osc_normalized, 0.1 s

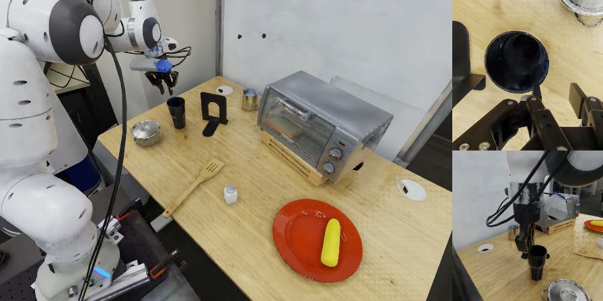R 517 378 160, 6 -5 -100, -57 82 -7, 36. Camera 107 -468 732, 46 53 -71, 75 -66 0

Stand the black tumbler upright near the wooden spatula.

[0.000, 0.000, 0.000, 0.000, 0.000, 0.000, 0.18]
